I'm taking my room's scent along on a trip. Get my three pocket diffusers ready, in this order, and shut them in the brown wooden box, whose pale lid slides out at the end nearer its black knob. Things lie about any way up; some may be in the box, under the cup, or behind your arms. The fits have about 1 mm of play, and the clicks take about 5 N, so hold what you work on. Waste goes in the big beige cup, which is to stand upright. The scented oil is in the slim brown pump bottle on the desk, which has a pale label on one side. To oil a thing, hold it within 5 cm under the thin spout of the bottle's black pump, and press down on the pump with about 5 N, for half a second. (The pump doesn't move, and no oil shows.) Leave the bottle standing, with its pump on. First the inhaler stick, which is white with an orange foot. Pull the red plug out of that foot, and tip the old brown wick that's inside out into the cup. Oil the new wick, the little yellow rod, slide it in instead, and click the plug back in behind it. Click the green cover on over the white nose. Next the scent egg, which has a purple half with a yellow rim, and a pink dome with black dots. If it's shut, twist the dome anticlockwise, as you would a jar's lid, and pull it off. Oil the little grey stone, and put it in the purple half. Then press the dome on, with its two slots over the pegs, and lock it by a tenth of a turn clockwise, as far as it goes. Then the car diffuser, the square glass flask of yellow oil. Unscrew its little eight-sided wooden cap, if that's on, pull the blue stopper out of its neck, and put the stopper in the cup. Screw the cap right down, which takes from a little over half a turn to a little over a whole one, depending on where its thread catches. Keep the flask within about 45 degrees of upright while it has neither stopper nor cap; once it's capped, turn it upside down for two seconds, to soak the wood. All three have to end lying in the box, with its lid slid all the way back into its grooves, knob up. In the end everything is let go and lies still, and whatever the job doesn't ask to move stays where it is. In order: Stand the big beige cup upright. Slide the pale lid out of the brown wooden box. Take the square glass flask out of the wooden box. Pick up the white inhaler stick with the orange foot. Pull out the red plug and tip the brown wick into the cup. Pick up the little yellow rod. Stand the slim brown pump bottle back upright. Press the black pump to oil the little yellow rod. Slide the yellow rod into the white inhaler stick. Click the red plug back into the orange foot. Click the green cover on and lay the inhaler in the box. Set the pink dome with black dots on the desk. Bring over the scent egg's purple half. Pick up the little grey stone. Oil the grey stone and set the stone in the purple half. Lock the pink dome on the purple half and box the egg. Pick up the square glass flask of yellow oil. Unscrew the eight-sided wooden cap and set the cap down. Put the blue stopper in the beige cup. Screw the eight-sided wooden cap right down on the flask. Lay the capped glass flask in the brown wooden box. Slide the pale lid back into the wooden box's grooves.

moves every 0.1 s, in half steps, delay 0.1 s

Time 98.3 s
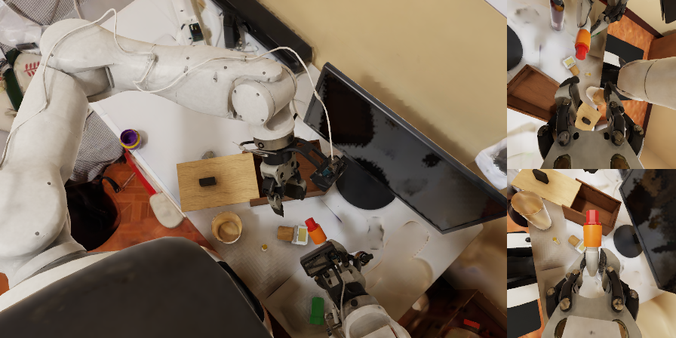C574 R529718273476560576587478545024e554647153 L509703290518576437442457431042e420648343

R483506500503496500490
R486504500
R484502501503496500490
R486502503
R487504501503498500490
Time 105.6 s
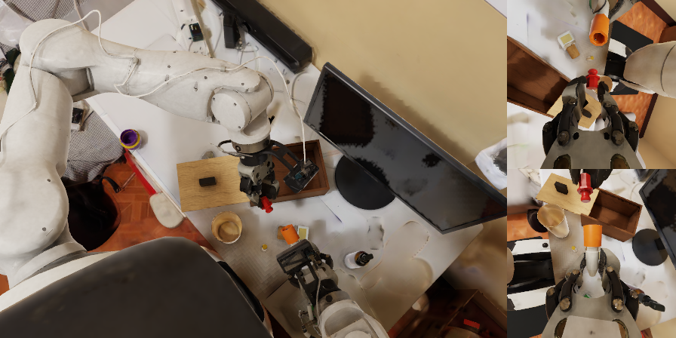C574 R514722273468561573588490547024e555650158 L496715295514582444443460428019e411648343

R479506495494500508490 L480506525507500504490
R480506497494500508490 L480506522506500503490
R479506495491502508490 L478506524506498503490
R480506497493502507490 L477506525507498504490
R479506495493500507490 L474508525507500504490
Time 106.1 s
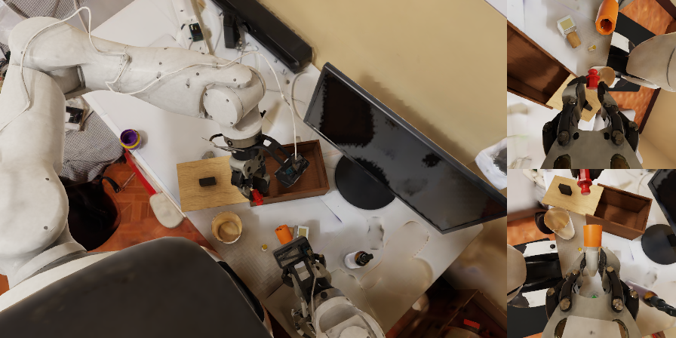C574 R510723273466563570589498545024e555651159 L491717300511584447444462426019e408647343

R479506495491500508490 L477508525507500504490
R479506495491502508490 L477508525507498504490
R480506497493502507490 L477506525507498504490
R479506495493500507490 L477506522506500506490
R479504495494500508490 L477508522506500506490
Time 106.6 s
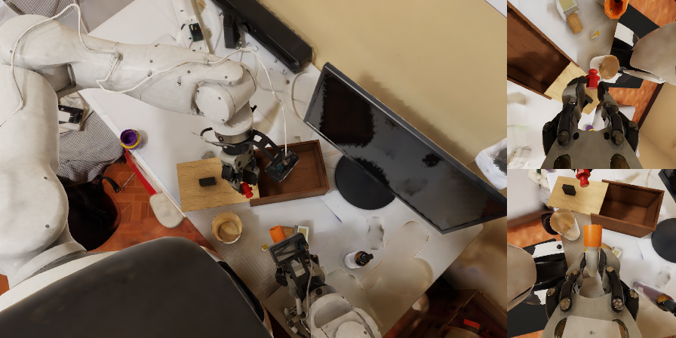C574 R507724273464565567590507543024e556652161 L486719304508587452446463424019e404646343

R480506497494502508490e497514503 L478508524507498504490
R480508497491502508490 L475506526507498504490
R479506495491502508490 L474506525507500504490
R480506497493502507490 L475508526507500504490
R479506495493502507490 L475508524507498504490
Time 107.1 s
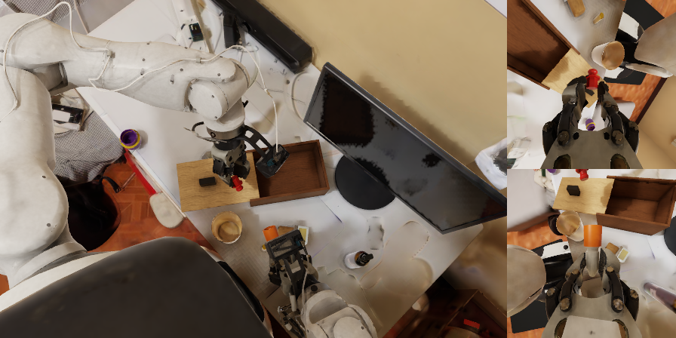C574 R503725272461566564590515540024e556653163 L480720309505590456447465423019e401644343

R478506494491502508490 L475508524506498506490
R480506494493500507490 L477506522504500504490
R480506497494500508490 L478506524506500503490
R480506497494502508490 L477508525507498504490
R482508495491502508490 L475508524506498506490e489484500
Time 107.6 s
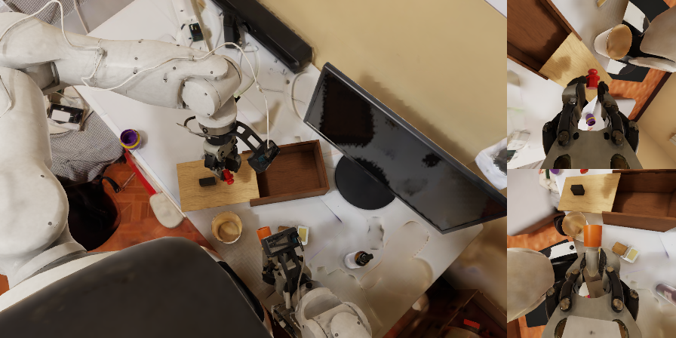C574 R499726272458567562590523537024e556655165 L475722313502592460448467421019e398643342

R480506494491502508490 L474508525506498506490e490484501
R483506497493502507490 L477504528507498504490
R482506495493502507490 L478504526508500503490
R480508497491502508490 L477504525508500503490
R482506495493500507490 L480504522507500504490
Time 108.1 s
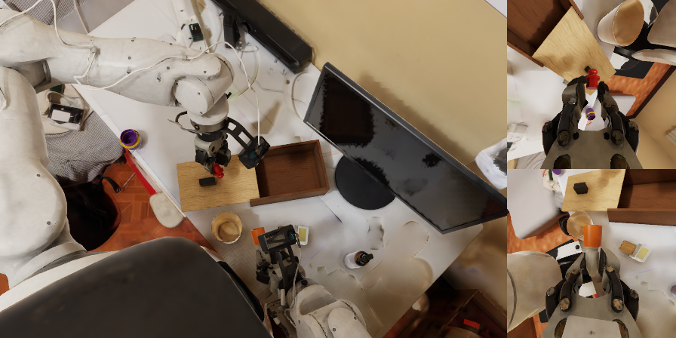C574 R495727271455568558589531533024e556656167 L469725318498593464450468419019e395641342

R483506497493500507490 L478506524506498506490
R483506497493502507490 L478506524506498503490
R482508495493502507490 L475506526507498504490
R480508494491502508490 L474506525506500506490
R482508495491502508490 L475508524506500506490
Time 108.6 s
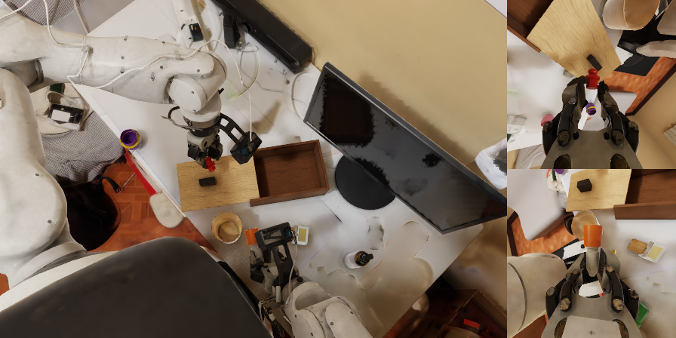C574 R491727271452568555588538529024e555657169 L464726322495595469451470418019e393640341

R483506497493502507490 L474508525507498504490
R482506495491502508490 L473508526507498504490
R482506495493502507490 L477506522507498504490
R483506497493502507490e494516503 L478506521506498506490
R482506495493500507490 L477506522506500506490
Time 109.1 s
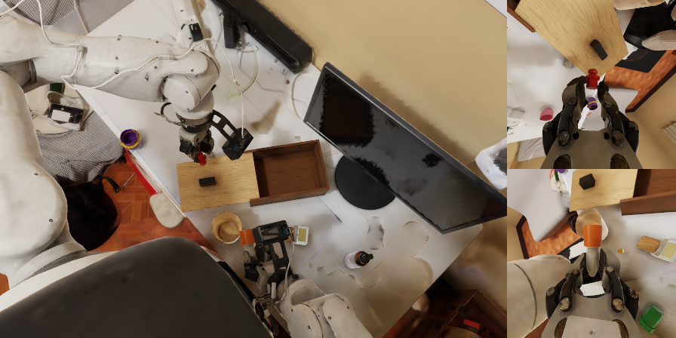C574 R488728271450569552586545524024e555659171 L458728327492596473453473416019e390639341

R480506497493502510490 L473506526507500504490
R482506495491502508490 L473506526507498504490
R482508495493502507490 L473508523506498506490
R480506497493502507490 L474508522506498506490
R482506495491502508490 L474506525507498504490
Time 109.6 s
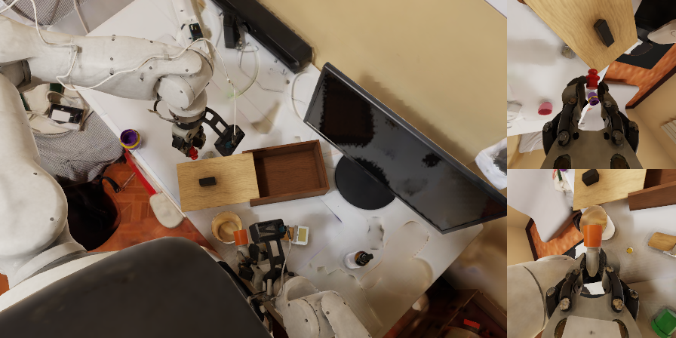C574 R484729270446568549584551520024e554662173 L453730331488597478453475415019e388638340

R483506497493500507490 L475506524506498503490
R483506497493502507490 L475506524504498504490
R482506495494502508490 L475506524506498506490
R482506495494502508490 L473506526508498506490
R482506495491502508490 L471508525507498504490
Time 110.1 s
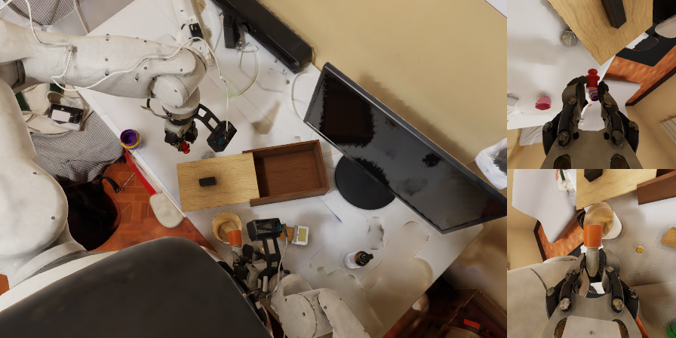C574 R480730270443568547580557515024e554664174 L447732336485597482455477414019e386638339

R480506497491502508490 L473508523506498506490
R482506495493502507490 L475506524506500506490
R482506495491502508490 L474506525507500504490
R482506495493500507490 L475506524507498504490
R489504497 L475506521504498504490
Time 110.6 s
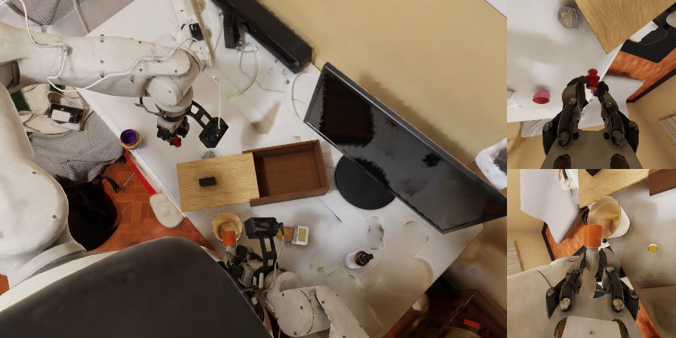C574 R476731270440567544577563509024e553665176 L442734341481597487455480413019e384637338

R494504497 L475506524506498506490
R497502497 L473506526507498504490
R496502496 L471506525507498504490
R496502496 L471506525506498506490
R496502496 L473506523506498506490
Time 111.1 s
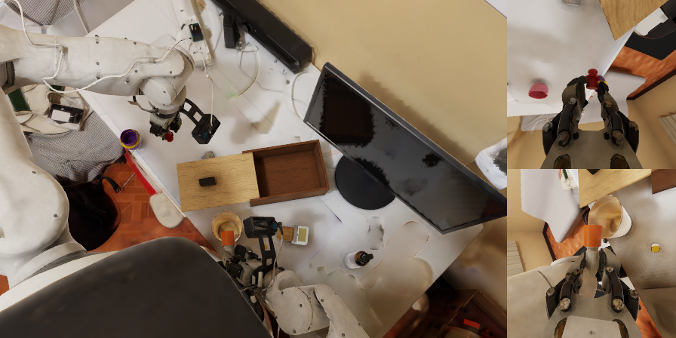C574 R476731270440567544577564509024e553666177 L436736345478597491456482412019e383636338

R496502496 L473506526507498504490
R496502496 L474506522507498504490
R496502496 L474506522506498506490
R497502497 L474506522506498506490
L473506526507498504490
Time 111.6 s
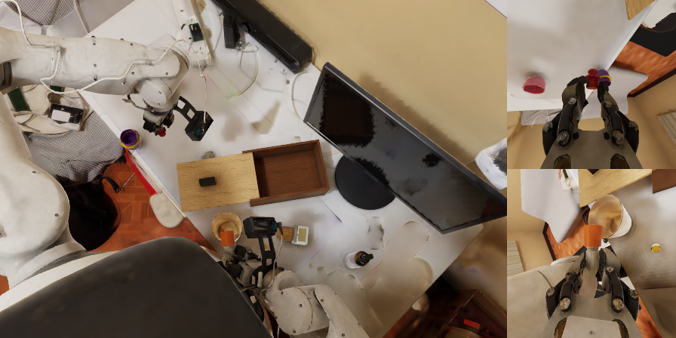C574 R476731269439567543576564509024e553666177 L431737349474596496457484411019e381636337

L473506523507498504490
L473506523506498506490
L473506523506498506490
L471506525507498504490
L474504522506498503490
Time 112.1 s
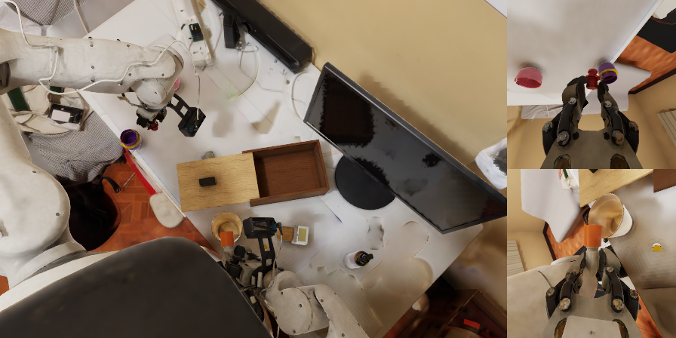C574 R475731269439567543576564509024e553666177 L425739354470595501457487411019e381636337

L474504522504498504490
L473506523506498506490
L471506525507498504490
L473506523507498504490
L471504525507496504490
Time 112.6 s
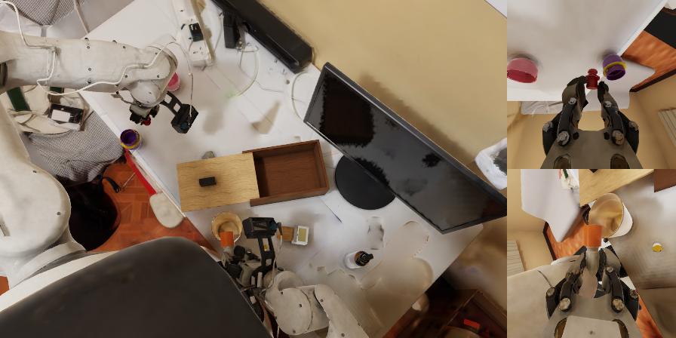C574 R475732269439567543576564509024e553666177 L420741359467594505458490410019e380636336

L473506523506498506490
L471506525506498506490
L474504522507498504490
L475504521507498504490
L473506521506498506490
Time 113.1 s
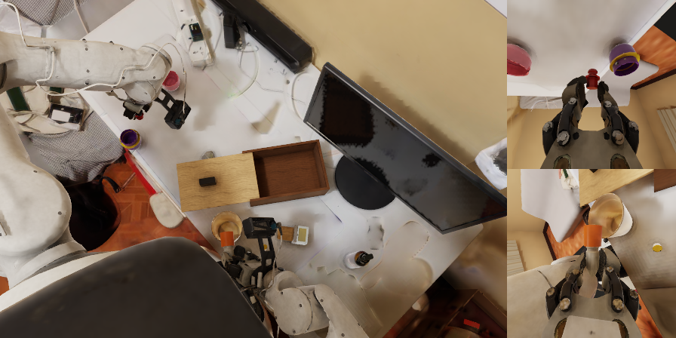C574 R475732269439567543576564509024e553666177 L414743363464593509458493409019e379636336

L470506523506498506490
L473506523507498504490
L473506523507498504490
L471504522507498504490
L470504523506498506490
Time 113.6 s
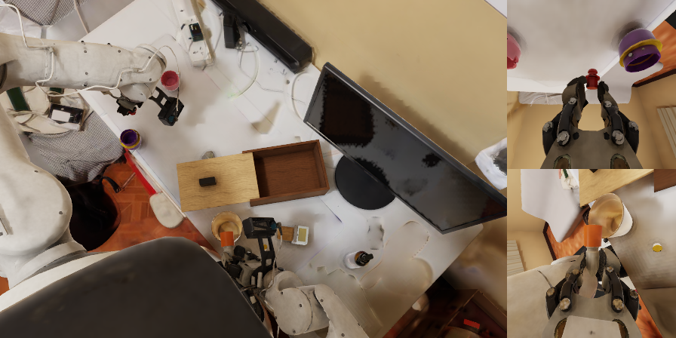C574 R475732269439567543576564509024e553666177 L409745368461591513459495409019e379636336

L474504522506498506490
L475506521507498504490
L477510519506498503490
L475510521504498504490
L477508519506498506490
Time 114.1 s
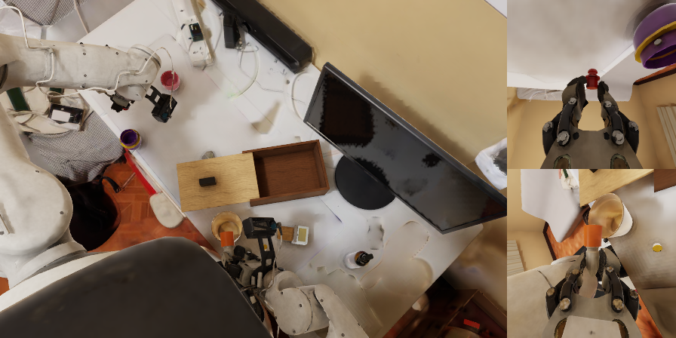C574 R475732269439567543576564509024e553666177 L403747372457589517460498409019e379636336

L481508518504500504490
L481508515504500504490
L481506515
L487504512
L490506510504498502490
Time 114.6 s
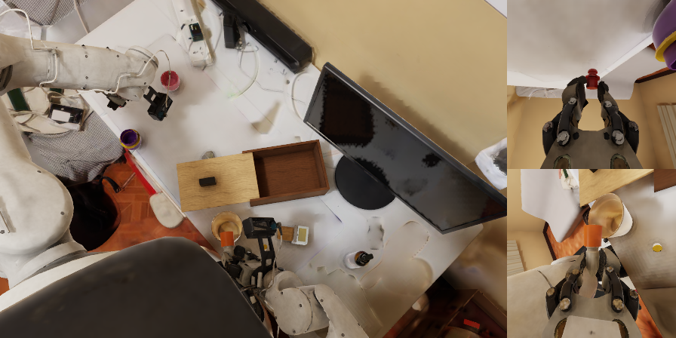C574 R475732269439567543576564509024e553666177 L399749375455587519460499409019e380638336

L493510507
L494512506
L496508507
L497508506
L494508506
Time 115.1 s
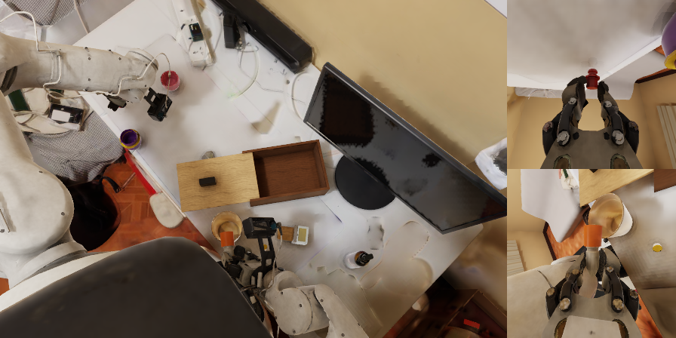C574 R475732269439567543576564509024e553666177 L399752376455587520460500408019e381639336

L494508506
L494506506
L497508506
L496504507
L496504507
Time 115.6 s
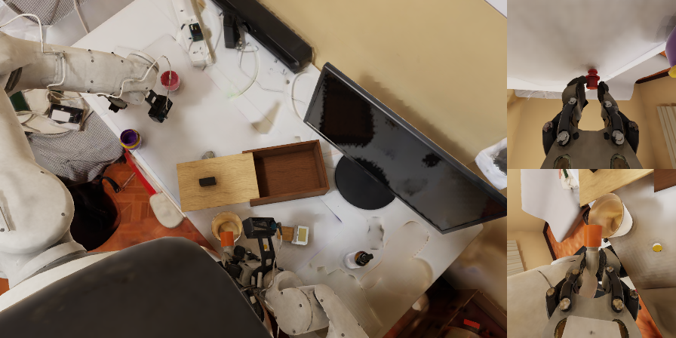C574 R475732269439567543576564509024e553666177 L398754376455587520460500408019e382640337

L496506507
L496508504
L496508504
L497510503
L497510500
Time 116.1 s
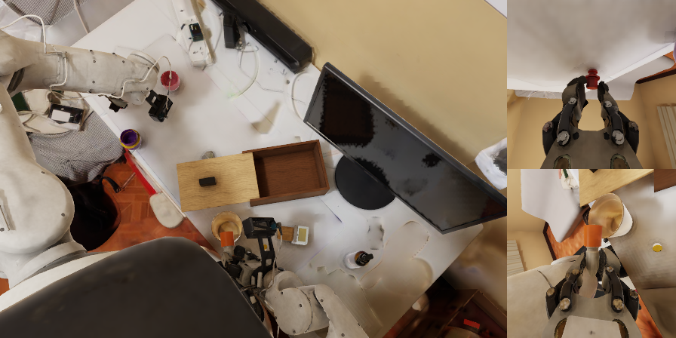C574 R475732269439567543576564509024e553666176 L398755377454587521460501408019e383641337

L497508497
L499508496
L499508496
L499508496
L499508496
L499508496
L499508496
L499508496
L499508496
L499508496
L499508496
L499508496
R507500490503500500490 L499508496500500500520
R515500481504500502490 L499508496500500500520
R519500476506502503490 L499506496499500501516
R515500481 L497498503
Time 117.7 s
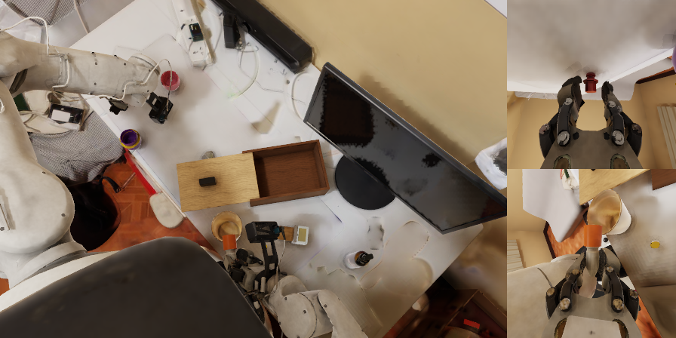C574 R477731267438565544576565510024e553665173 L398757376454587521460501408036e383641337

R515500481506500500490 L497498506
R516500479506500500490 L497498506
R518502475504502502490 L496498504
R518500475506502500490 L496496504
R518500475 L496496504
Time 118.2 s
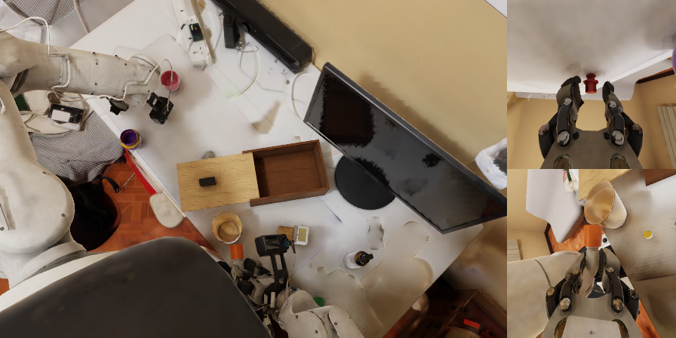C574 R481732262438562548575565513024e553664165 L398757376454587521460500408037e384642337

R518500475504500502490 L496496504
R519500476504500502490e491498459 L496496504
R519502476503502500490e490498460 L496496504
R516502476503504500490 L498498504
R516502476
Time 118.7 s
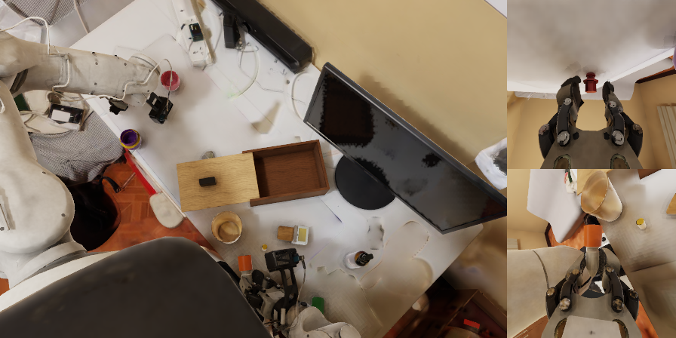C574 R485732256438561550575565514024e551662157 L398757376454586521460500408037e383641337

R516504473501504501490
R515504475
R516504473500504503490
R515502475
R515504475 L504490499
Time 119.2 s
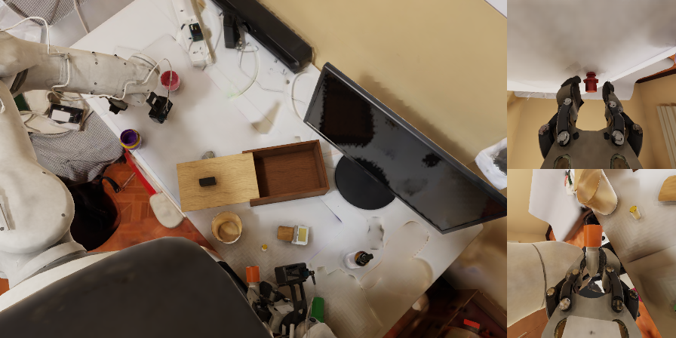C574 R490733250439559552574566513024e549660148 L398757376454586521460501408037e383641337

R515504475500504500490 L510482496
R515504475 L514478495
R513504473501504501490 L516476496
R515504475 L516476496
R516506473499504501490 L516478496
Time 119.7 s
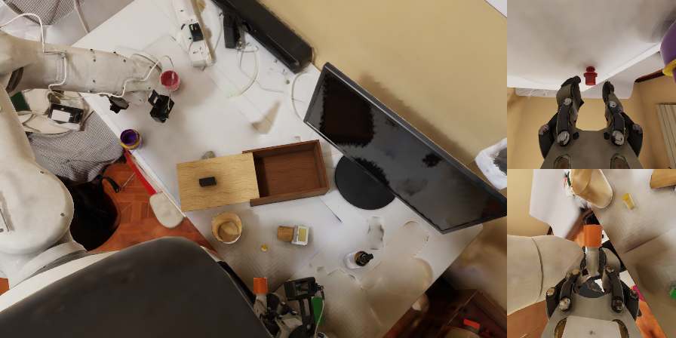C574 R494734244440558554574566511024e547657142 L400752375453586520460500408037e382640337

R516504476 L516478496
R516506473499504501490 L516480493
R516506473 L520482492499500496500
R519508474500504500490 L523484489
R518506475 L521482491
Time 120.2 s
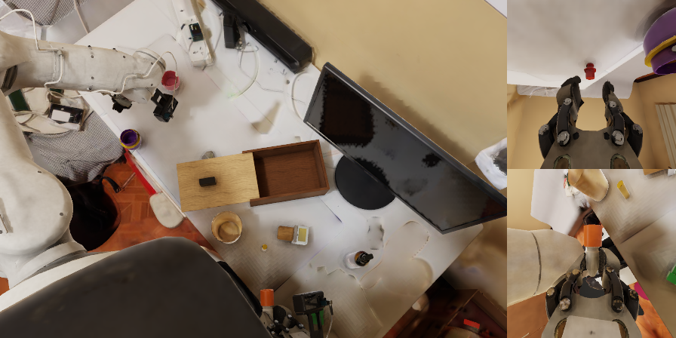C574 R497735237440558555573567509024e544655136 L404748373454587520460500408037e381638337

R519506474499504501490 L521484488
R518506475499506501490 L523484489500500497500
R518506475 L523484489
R510504485 L523488489500500494500
R506502494 L524492485
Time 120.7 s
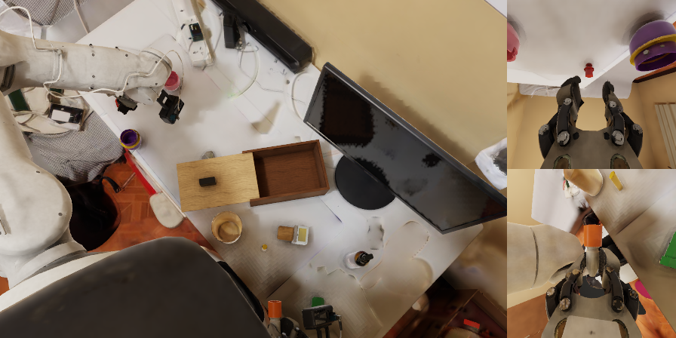C574 R501736232441558557573568507024e542652132 L408744370455587519460500408037e381638337

L526492484499500496500
L529492484
L531494484500500494500
L530494482499500493500
L527494482
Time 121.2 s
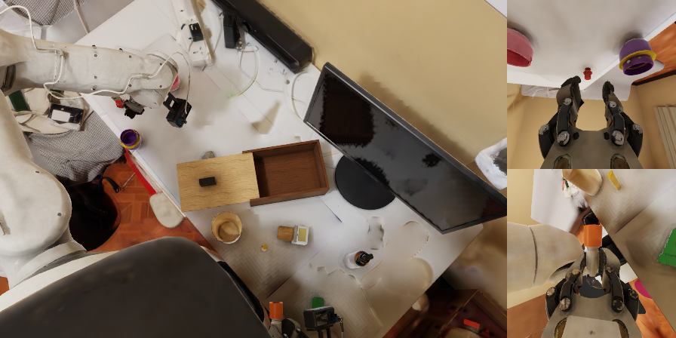C574 R501736231441558557573568507024e542652131 L414743366458589518461500408037e382638337

L527492485
L529494484499502496500
L529494484497502494500
L527494482
L530494482499500496500
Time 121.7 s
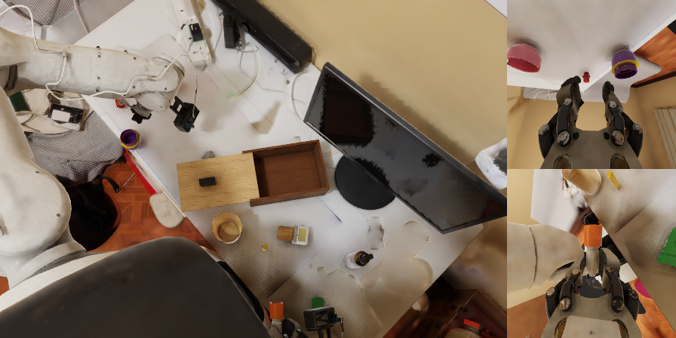C574 R501736231442558557573568507024e541652131 L420741362460590517460500408037e383638337

L530494482
L529494484500500494500
L530494482
L529494481499500496500
L520496489
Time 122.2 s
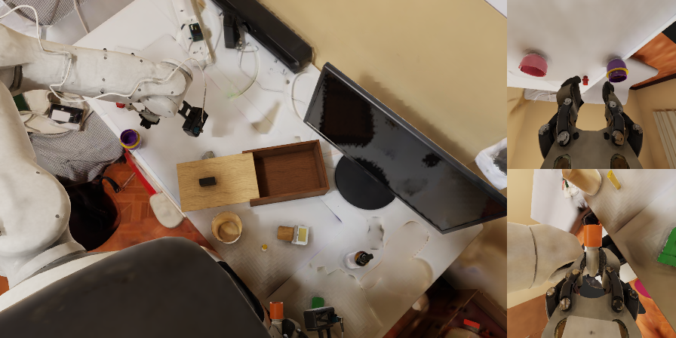C574 R501736231442558557573568507024e541652131 L425740358463591516461500408037e384639338

L519496491499502496500
L523494486
L529494481499500496500
L530494482
L529494484499500496500
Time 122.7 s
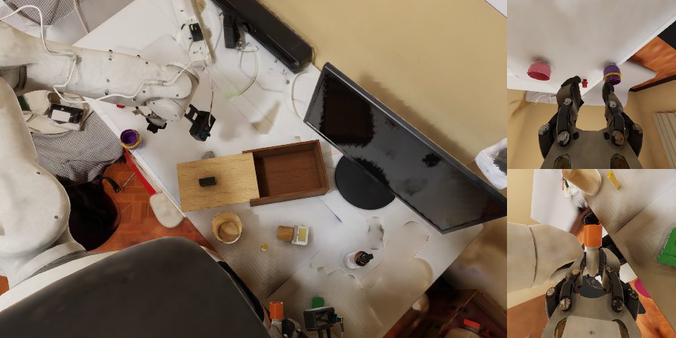C574 R501736231442558557573568507024e541652131 L431739354465592515461500408037e386639339

L530494482499502493500
L527492482
L529492481499500496500
L520496489
L519496491
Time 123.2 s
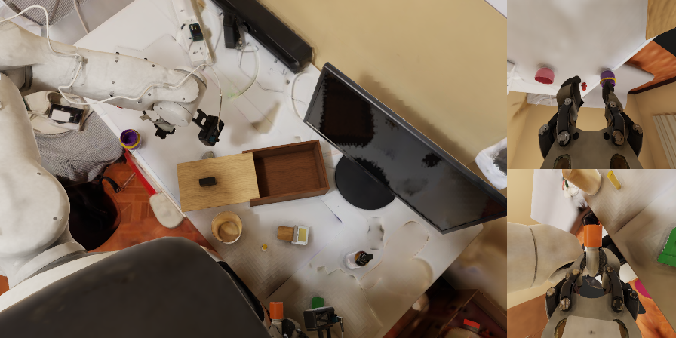C574 R501736231442558557573568507024e541652131 L437738350468594514460500408037e389640340

L522496485499500496500
L529494481497502494500e515492507
L529494481e517490506
L529492484500500494500
L527494482
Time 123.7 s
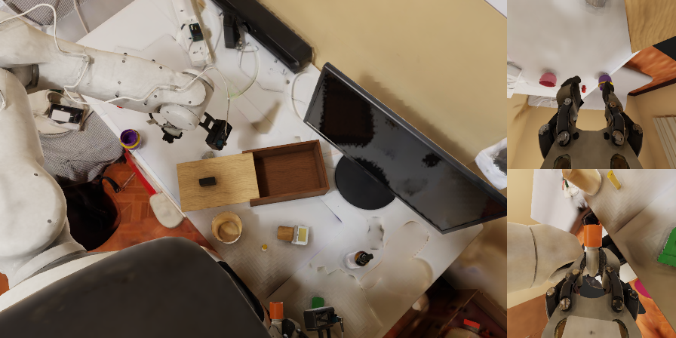C574 R501736231442558557573568507024e541652131 L442737346470595513460500408037e392640341

L525496479499500496500
L527494479
L526494481499502496500
L527494479497502494500
L527496479e517490506
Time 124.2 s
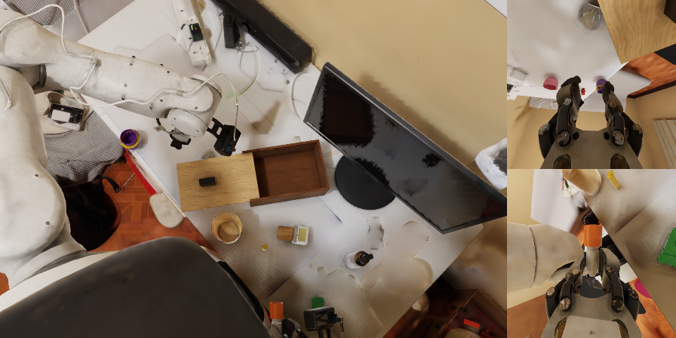C574 R501736231442558557573568507024e541652131 L448736342473596512460500408037e395640342

L529496481500500494500e521488508
L526496481500500494500
L525496479497500494500
L526496478
L525496479499502496500
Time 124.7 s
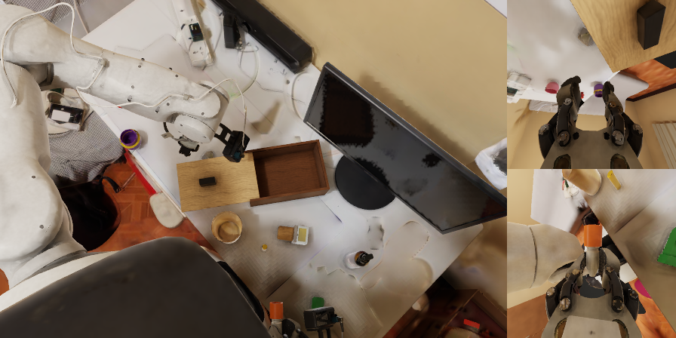C574 R501736231442558557573568507024e541652131 L454735337476597510461500408037e399639343

L526496478499502496500
L525496479497500494500e521488505
L526496478497500494500e521486505
L523496481
L523498475499502496500
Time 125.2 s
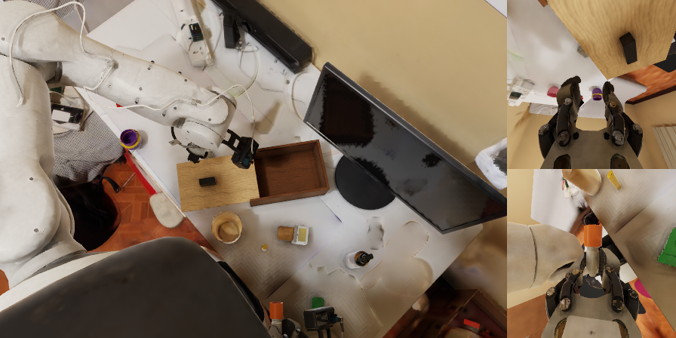C574 R501736231441558557573568507024e541652131 L459734332480598509461500408037e403638344

L522498476497502494500
L523498478497500494500
L525498476e523490503
L525498474499500496500e525486503
L523498478500502494500
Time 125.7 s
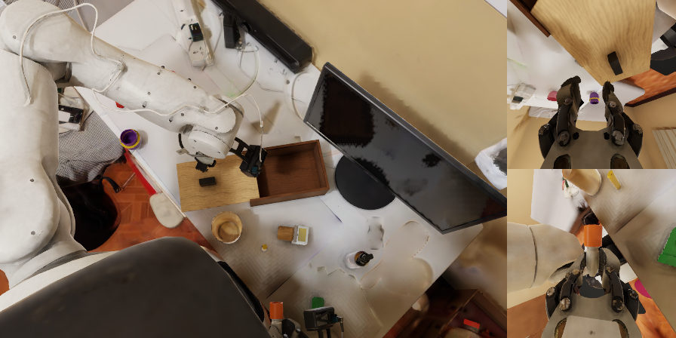C574 R501736231441558557573568507024e541652131 L465734326483598507461500408037e408638344

L520498478497502494500
L522500476
L523498475499500496500
L525498476499500493500
L520500475497500494500e523488501
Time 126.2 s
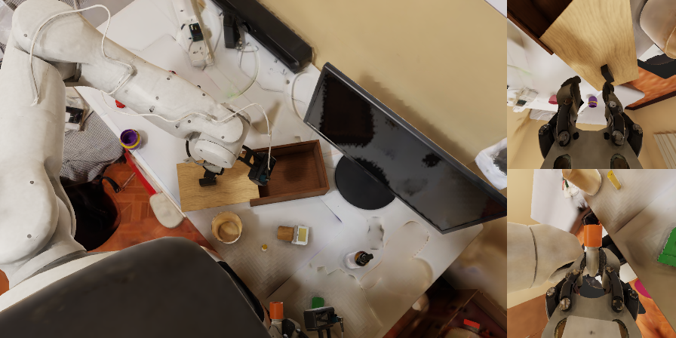C574 R501736231441558557573568507024e541652131 L470734321487599507460501408037e413638345

L520502475e525486501
L513498488
L514498486499500496500
L519500482
L522500476497500494500
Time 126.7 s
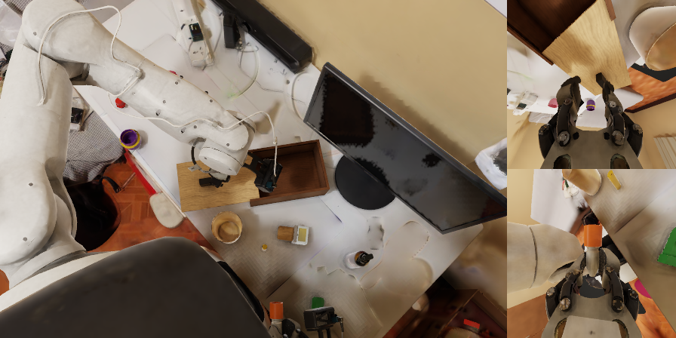C574 R501736231441558557573568507024e541652131 L474734316489599505461501408037e417636345

L522500474497502494500e521492499
L520500475497500494500e524490499
L522498476
L520498478499500496500
L522500476
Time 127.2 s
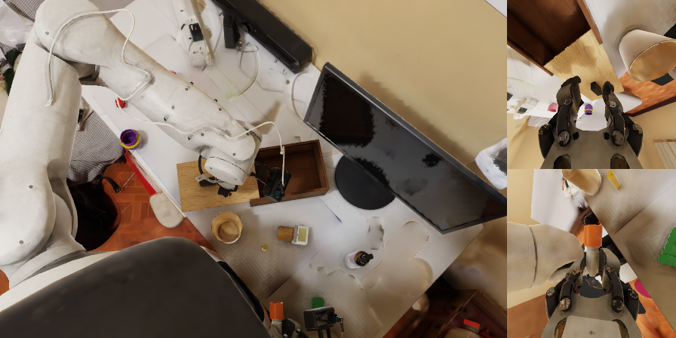C574 R501736231441558557573568507024e541652131 L479734311493600503461500408037e422636344

L513500485
L515500483499500496500
L517500481497500494500
L522500474497502494500
L520500472
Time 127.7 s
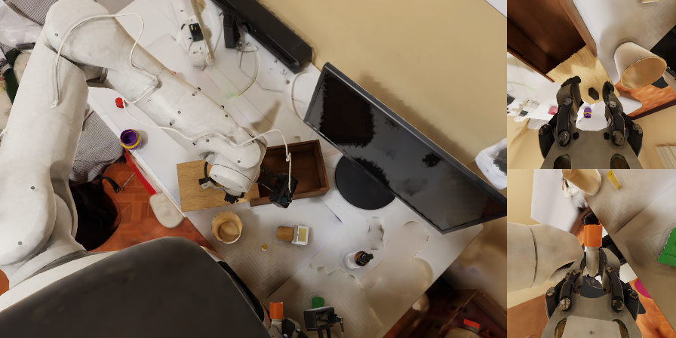C574 R501736231441558557573568507024e541652131 L484733307497600503461501408037e426636344

L522500474496500496500
L522500476496500496500
L520502478497500494500e521498496
L522502474
L513500488
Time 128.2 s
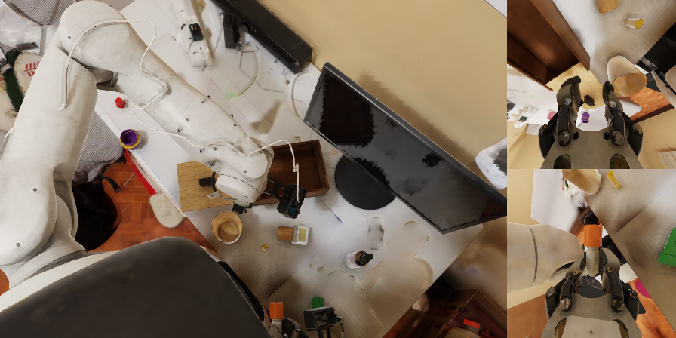C574 R501736231441558557573568507024e541652131 L489733300500600500460500408037e430637343

L514500486499500496500
L519500482497498494500
L520500475497500494500
L519502474497500494500
L519502474497500494500
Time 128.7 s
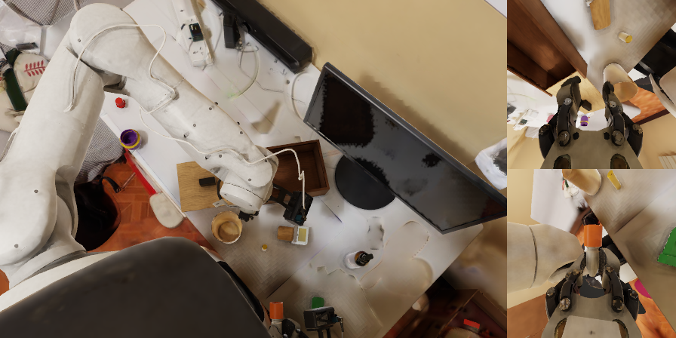C574 R501736231441558557573568507024e541652131 L493733296503600499460501408037e434638342

L519502474497500494500
L519502474497500494500
L515502481
L510506479496500493500
L506510475496500490500e492524500
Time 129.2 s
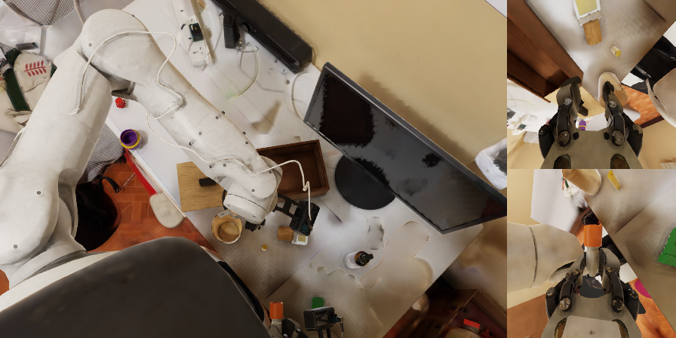C574 R501736231441558557573568507024e541652131 L497734291508600497460501408037e437639341

L501512469495500489500
L501512469493500490500
L502510473495500491500
L502510476496500493500
L499508482497500494500
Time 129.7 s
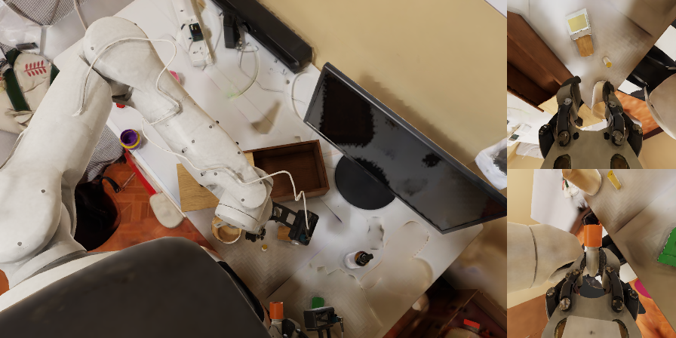C574 R501736231441558557573568507024e541652131 L498736284517598494460501408037e436644341

L495510483497500494500
L493510481496500493500
L492512483494500494500
L492510486496500496500
L492508489499500496500
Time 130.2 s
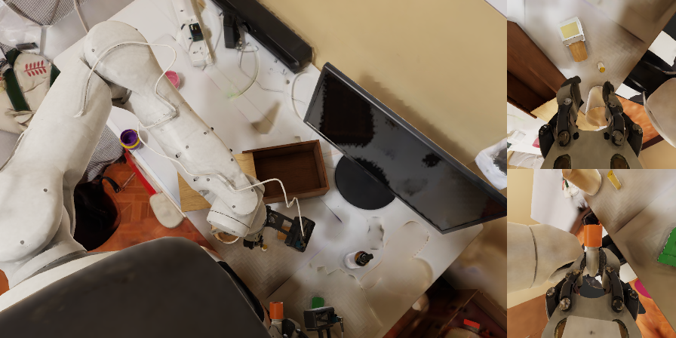C574 R501736231441558557573568507024e541652131 L498738281522597491460500408037e435646341

L493508490499500496500
L495508489497500494500
L495508491
L493508490497500497500
L496506490
